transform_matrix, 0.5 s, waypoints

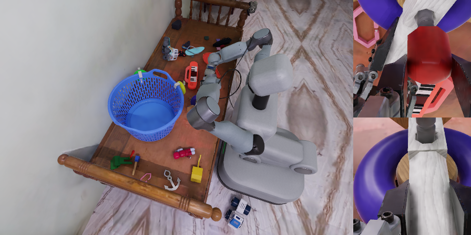R 320 -226 83, 6 86 -50, 100 -8 -1, 27. L 321 -188 151, 21 -43 -88, 91 41 2, 30. Camera 241 638 1180, 16 -49 -86, -95 -31 0
right matrix: 0.043 0.997 0.062 0.320 0.498 -0.076 0.864 -0.226 0.866 -0.007 -0.499 0.083; gripper: 0.027
left matrix: -0.347 0.914 0.210 0.321 0.807 0.405 -0.430 -0.188 -0.478 0.021 -0.878 0.151; gripper: 0.030

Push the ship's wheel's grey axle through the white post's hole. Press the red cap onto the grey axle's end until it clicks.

right gripper: 0.001
left matrix: -0.349 0.914 0.209 0.321 0.807 0.406 -0.428 -0.187 -0.476 0.019 -0.879 0.133; gripper: 0.000
